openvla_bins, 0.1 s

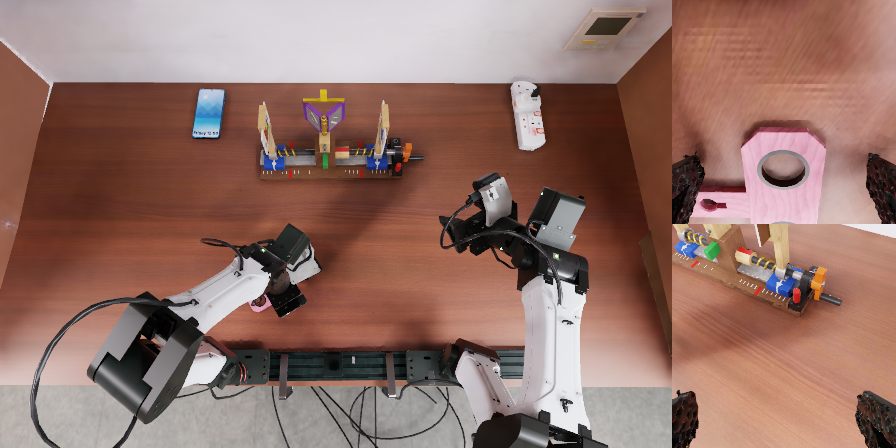R 245 -25 738, -43 -40 81, 86 -46 23, 79. L -126 147 885, 1 30 95, 52 81 -27, 87. Camera 903, 0 -31 -95

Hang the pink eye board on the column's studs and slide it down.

128 128 128 128 128 128 225 128 128 128 128 128 128 255
